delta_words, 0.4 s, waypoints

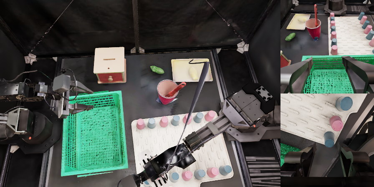R 28 851 81, -7 100 -3, 48 1 -88, 46. L -197 705 328, 83 54 10, 11 1 -99, 52. Camera 968, -2 90 44, 100 2 0

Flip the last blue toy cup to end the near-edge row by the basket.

R right 63 up 83 away 127 tipnear 10 cw 10 tipleft 21 open 1 L right 0 tipaway 0 open 1
